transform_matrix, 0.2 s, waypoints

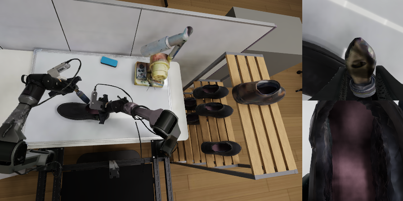R 232 70 96, 10 53 -85, 99 -14 3, 75. L 324 176 209, 21 -34 -92, 37 -84 40, 25. Camera 2 7 1057, 27 -25 -93, -9 -97 24
right matrix: 0.106 0.989 0.100 0.232 0.839 -0.143 0.525 0.070 0.534 0.028 -0.845 0.096; gripper: 0.075
left matrix: 0.903 0.373 0.213 0.324 0.426 -0.838 -0.340 0.176 0.052 0.398 -0.916 0.209; gripper: 0.025

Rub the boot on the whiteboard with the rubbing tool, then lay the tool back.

right matrix: 0.139 0.985 0.103 0.236 0.838 -0.173 0.517 0.066 0.527 0.014 -0.850 0.094; gripper: 0.035
left matrix: 0.608 0.763 0.221 0.352 0.783 -0.530 -0.324 0.264 -0.131 0.370 -0.920 0.189; gripper: 0.000
